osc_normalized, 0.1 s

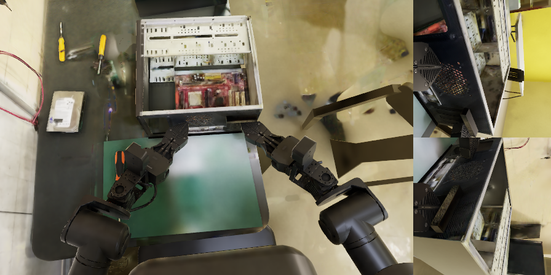R 413 -142 100, 75 60 -29, 62 -78 -1, 0. L 420 29 107, 75 -58 -32, -61 -79 1, 0. Camera 151 -4 817, 31 -4 -95, -11 -99 0

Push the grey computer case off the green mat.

[0.018, -0.002, 0.002, 0.000, 0.000, 0.000, 0.99, 0.020, -0.005, 0.003, 0.003, -0.001, -0.002, 1.00]
